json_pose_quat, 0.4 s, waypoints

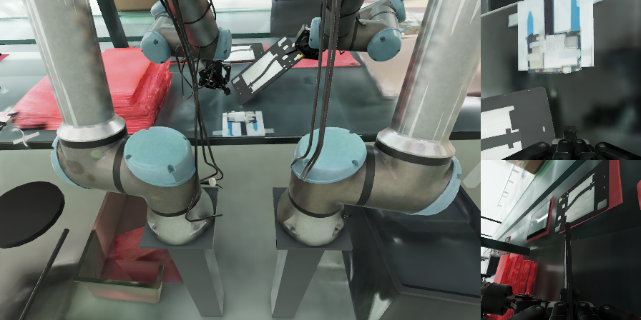R 525 -143 137, 23 84 -49, 16 -53 -83, 7. L 463 65 36, 2 -50 -87, -4 87 -50, 0. Camera -343 -10 565, 68 3 -74, 2 -100 -2
{"right": {"position": [0.525, -0.143, 0.137], "rotation": [0.483, -0.864, -0.014, -0.142], "gripper": 0.007}, "left": {"position": [0.463, 0.065, 0.036], "rotation": [0.003, -0.020, 0.966, -0.258], "gripper": 0.000}}

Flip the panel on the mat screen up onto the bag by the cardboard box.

{"right": {"position": [0.525, -0.143, 0.146], "rotation": [0.482, -0.864, -0.015, -0.144], "gripper": 0.000}}
